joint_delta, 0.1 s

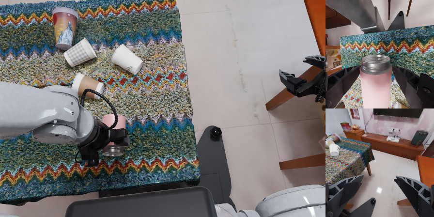R joints -111 -67 138 -113 -3 37 70, 358 -416 172, 75 29 -59, 37 -93 2, 79. L joints 144 55 -111 -133 13 -12 -24, 209 105 99, -13 -25 -96, 4 97 -25, 66. Camera 94 -21 835, 27 -3 -96, -11 -99 0

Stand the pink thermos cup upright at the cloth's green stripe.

L499493503502501498503460
